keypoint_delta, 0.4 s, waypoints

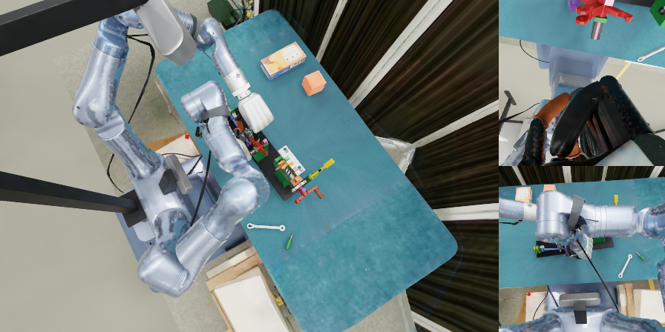R -26 767 280, 43 47 77, 34 70 -62, 37, tips -38 91 118, -59 122 141, -43 77 79, -57 76 66, -73 78 56. L -12 772 296, -44 81 -39, 69 2 -73, 32, tips 14 93 121, 35 126 142, 30 83 80, 44 81 69, 59 84 56. Camera 1051, 0 97 24, 100 0 0

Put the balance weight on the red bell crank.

R500501502503504496498496504t500500499i500499500 L499500501480499522524501475t500499501i500501500
